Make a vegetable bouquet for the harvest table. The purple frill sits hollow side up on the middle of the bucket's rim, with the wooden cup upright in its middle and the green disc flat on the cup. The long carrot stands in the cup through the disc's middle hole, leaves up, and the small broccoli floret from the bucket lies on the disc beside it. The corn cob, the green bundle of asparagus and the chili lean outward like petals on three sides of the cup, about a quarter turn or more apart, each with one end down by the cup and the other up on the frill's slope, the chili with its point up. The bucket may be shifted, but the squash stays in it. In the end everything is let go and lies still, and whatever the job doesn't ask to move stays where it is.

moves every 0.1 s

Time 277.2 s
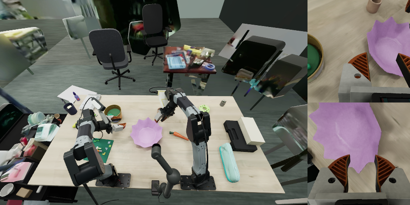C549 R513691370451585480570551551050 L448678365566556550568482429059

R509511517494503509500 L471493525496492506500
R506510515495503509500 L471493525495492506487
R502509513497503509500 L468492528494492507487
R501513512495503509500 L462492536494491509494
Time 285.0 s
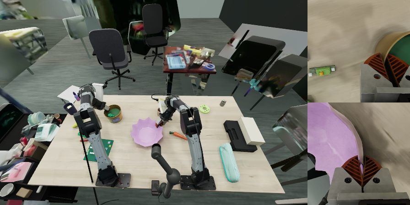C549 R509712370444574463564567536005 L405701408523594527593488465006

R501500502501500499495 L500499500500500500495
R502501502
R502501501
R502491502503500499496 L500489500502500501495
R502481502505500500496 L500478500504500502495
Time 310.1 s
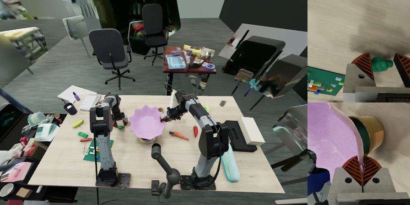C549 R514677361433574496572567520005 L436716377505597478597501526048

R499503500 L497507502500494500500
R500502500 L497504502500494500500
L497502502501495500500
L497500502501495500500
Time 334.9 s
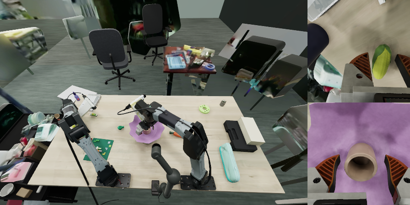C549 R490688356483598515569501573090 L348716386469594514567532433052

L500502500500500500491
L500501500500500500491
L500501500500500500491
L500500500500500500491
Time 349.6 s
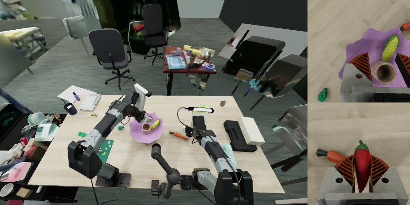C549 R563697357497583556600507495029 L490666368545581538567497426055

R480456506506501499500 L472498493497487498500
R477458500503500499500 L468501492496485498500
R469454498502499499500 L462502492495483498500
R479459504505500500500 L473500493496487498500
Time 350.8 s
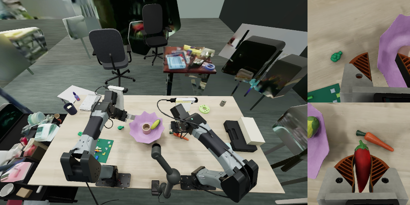C549 R536675348493591541600505506029 L459668368530586542591488461055

R473472499502501502500 L477502492497488498500
R472472495500500500500 L473503491496487498500
R462468494500498501500 L467504491495484497500
R472473499 L477503493497488498500
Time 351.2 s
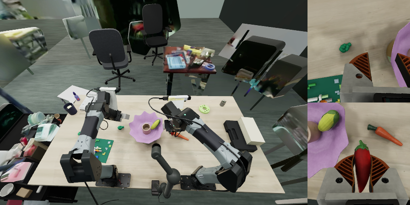C549 R527669345493593536600504509029 L449669367525587542596485475055

R472475497502500502500 L478503494497488498500
R469476493499500501500 L475505494496487498500
R460474491499498501500 L467506493495484497500
R469479496 L477506495496488498500
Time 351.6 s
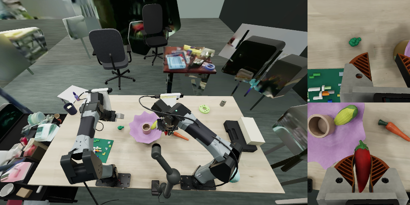C549 R517665342493595530599504511029 L440670366520588542598483488055

R468482494501499503500 L477506497496488498500
R465483490499499502500 L474506497496487498500
R456483487498497503500 L465507497495483498500
R466487491499498503500 L475503498496487499500
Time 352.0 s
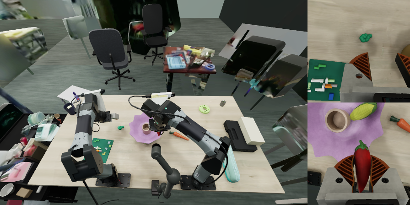C549 R507662339493596526599504514029 L431674365517591539598481502055

R468497490498499503500 L474501499497487499495
R467505488497498503500 L468499500497485500495
R463510486496497503500 L462500500497483500500
R469517489496496503500 L459503500495482500500
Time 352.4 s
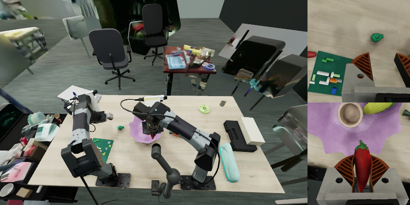C549 R499666335492598520599504516029 L421676365513592537596480517051

R476519494497497504500 L457505499495481500500
R486519495497497502500 L461504499496482500500
R493514494498497500500 L460504498495481500500
R494505497 L459503499495481501500
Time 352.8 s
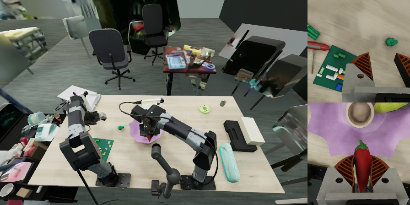C549 R495672334490598516598507517029 L410679365509594533592480533051

R495501499 L461503499496482501500
R495499499 L460506497495481501500
R495499499 L458507497494480500500
R495499500 L460506498495482501500
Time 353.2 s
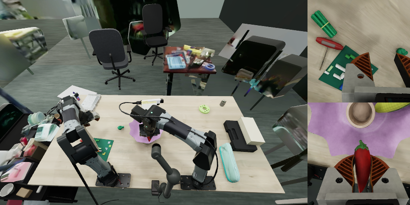C549 R495672334490598516598508517029 L396682365504596528583481552051

R496499499 L460508497494481501500
R497499499 L459508497494480501500
L461507498495481501500
L460511496494480501500
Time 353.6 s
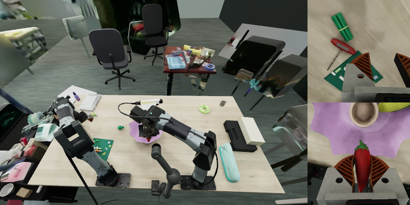C549 R494672334489598516598508519029 L384687365501597522572484567051

L460512496493480501500
L462512496494481501500
L463515496494481501500
L466515495494481501500
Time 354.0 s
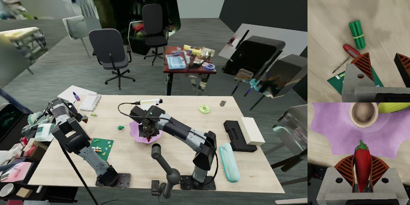C549 R494672334489598516598508519029 L373692364499599516560488579051

L469514496494483501500
L475511496495485501500
L481510497496487502500
L485509497496489502500
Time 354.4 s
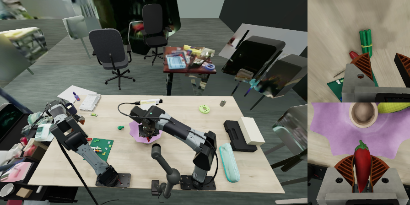C549 R494672334489598517598507519029 L366697364498599512549491587051

L488509497496490502500
L488508498497491502500
L489507498497492502500
L488506499498492503500
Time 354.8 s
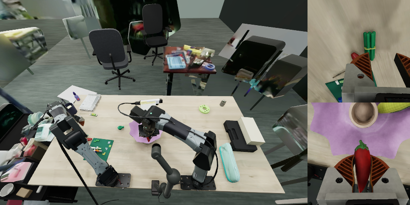C549 R494672334489598517598507519029 L365701363499600508544493590051

L488505499498492503500
L487506500498492503500
L488504500498494503500
L489502500499495503500
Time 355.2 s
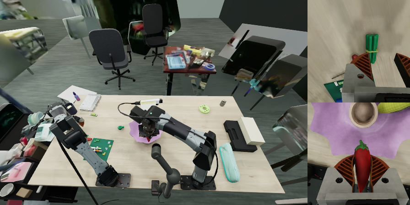C549 R494672334489598517598507519029 L364703363499600507540494591051

L491499500499496504500
L491498500499497504500
L491498501499497504500
L492497501500497504500
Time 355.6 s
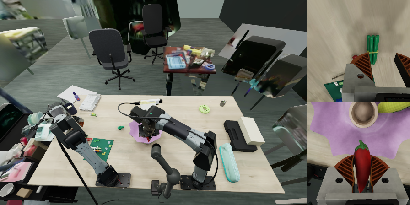C549 R494672334489598517598507519029 L363703363498600506539495592051

L493498501500498503500
L497499500
L498499500
hold
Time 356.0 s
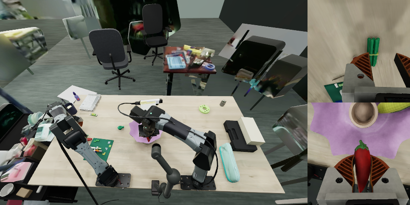C549 R494672334489598517598507519029 L362703363496600506538496593051

hold
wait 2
R500507502498501498500 L501510498497500497500
R500515504496502495500 L502519496494499493500
R500520505495502493500 L504527494493499492500
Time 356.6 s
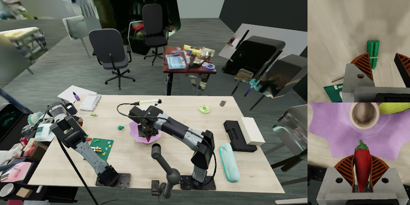C549 R493675335492599515598505519029 L361706364498600504537497593051

R502520505495502493500 L504527493493499492500
R504514504496503494500 L503519494495499494500
R505509504497503496500 L501513496498500497500
R505507504498503498500 L502510497
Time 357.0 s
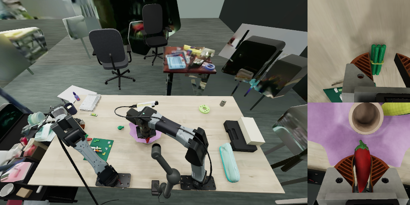C549 R492680335498599511598500519029 L361712363503600499537500593051

R505507504498503498500 L503510496
R505507504498502498500 L505512495
R505510504498502498500 L508515492497500497500
R505510505498502499500 L509517491497500496500
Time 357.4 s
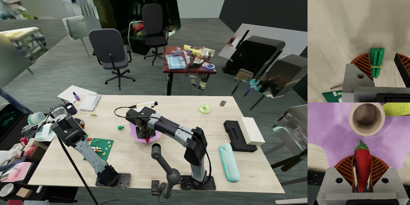C549 R491681336498599511598500519029 L360713364501600500537499593051

R506511505498502499500 L509518491497500496500
R508512503498502498500 L509517492497500496500
R510511501497502497500 L509514491497500496500
R510509500497502497500 L509512492497500496500
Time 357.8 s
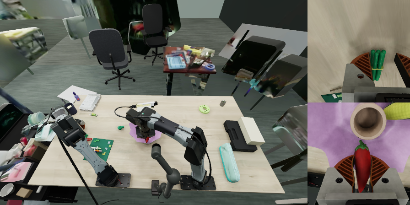C549 R491682337497599512598500518029 L360715364502600500537499593051

R509508500497502498500 L509510492497500497500
R509508500497502497500 L508510492497500497500
R509508500497502497500 L509510492497500497500
R507506500498502498500 L507507494498500497500
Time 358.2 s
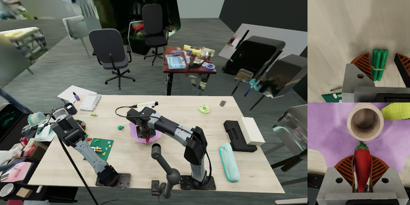C549 R492683337499599511599499517029 L362717362503600498537500593051

R505504499 L504504496
R503502498 L502501498
L501501498
hold
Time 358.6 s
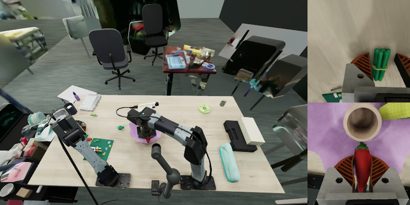C549 R493684337500600510599499517029 L362718362504600498536501593051

hold
hold
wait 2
R500499500500500500521 L501500501500500500495
R500499500500500500521 L501500501500500500495
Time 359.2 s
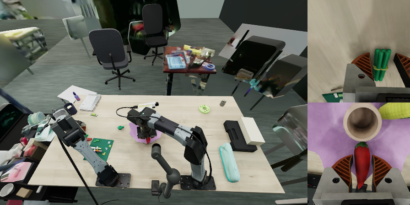C549 R493684337500600509599499517044 L362718361504600498536501593047

R500499500500500500512 L501500501500500500491
L501500501500500500491
L501500500500500500491
L501500501500500500491
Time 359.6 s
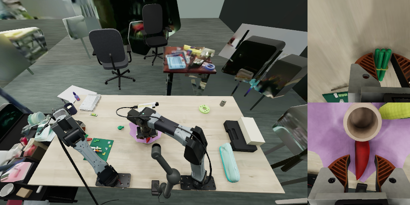C549 R493684337500600509599499517050 L362718361504600497536501593036

L501500501500500500491
L500499501500500500491
L500499501500500500491
L500499502501500500491
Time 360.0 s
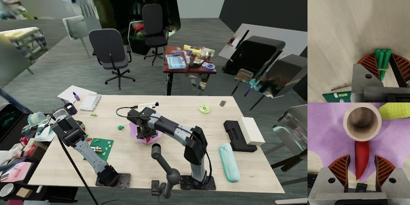C549 R493684337500600509599499517050 L362718361504600497536501593029

L499500502501500501495
L500499501500500500495
R499487501503500504500 L501489501502500502495
R498475501505500508500 L500477501503501504506
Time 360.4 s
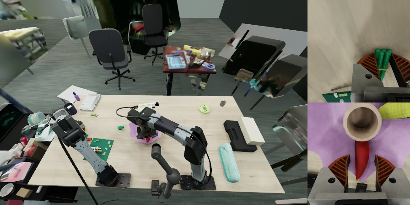C549 R493684337500600509599499517050 L362718361504600497536501593029

R504458505508500511500 L510459502505502506500
R509441508510499514500 L518441505507503508500
R519446517511498513500 L522433508509504510500
R526461523510497509500 L526435512509504510500
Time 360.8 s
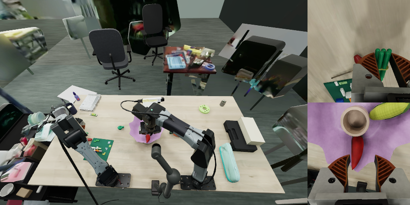C549 R498672340491598517599507515050 L367706362499600502539498592029

R531478526508495504500 L531446509508504508500
R524490518505495501500 L524463504505502506500
R525496517505493500500 L526467503505501505500
R527496518505493501500 L529465503505501506500
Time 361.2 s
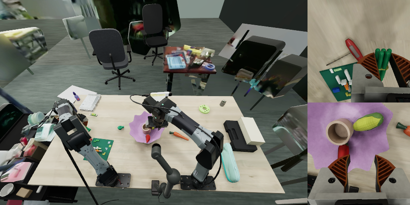C549 R507670347490597521599507516050 L376697363496600507542496591029

R533494521506493501500 L534460504506502507500
R526493516506494501500 L526463504506502507500
R524495515506493501511 L525464503505501507500
R526497517506492501511 L529468501504501507500
